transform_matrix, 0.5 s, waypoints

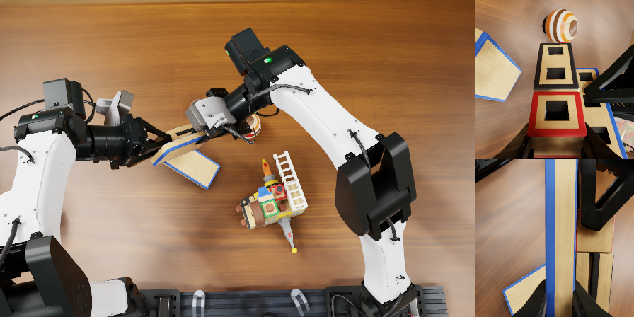R 318 102 166, -34 75 -57, 85 51 17, 16. L 304 174 172, 21 -76 -62, 19 -59 79, 31. Camera 33 30 903, 31 0 -95, -2 -100 0
right matrix: -0.413 0.846 -0.338 0.318 0.422 0.506 0.752 0.102 0.807 0.168 -0.566 0.166; gripper: 0.016
left matrix: 0.958 0.193 0.211 0.304 0.285 -0.587 -0.758 0.174 -0.023 0.786 -0.617 0.172; gripper: 0.031

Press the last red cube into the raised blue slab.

right matrix: -0.411 0.844 -0.344 0.318 0.416 0.510 0.753 0.104 0.811 0.166 -0.561 0.165; gripper: 0.038
left matrix: 0.958 0.192 0.213 0.304 0.286 -0.591 -0.754 0.175 -0.019 0.784 -0.621 0.173; gripper: 0.020
